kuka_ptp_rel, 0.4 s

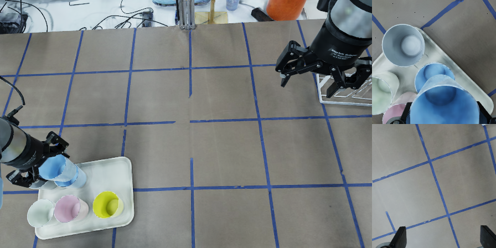R joints 88 -96 93 -87 -88 16, 454 -250 356, -1 3 -100, -31 -95 -2, 85. L joints -68 -72 -132 -66 89 -31, 352 366 168, 0 0 -100, 80 -59 0, 75. Camera 181 -17 792, 42 4 -91, -1 -100 -5

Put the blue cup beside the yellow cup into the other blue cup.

L: PTP_REL {A1 -0.20, A2 -0.11, A3 0.05, A4 0.07, A5 0.01, A6 -0.20}
L: GRIP(34.6)
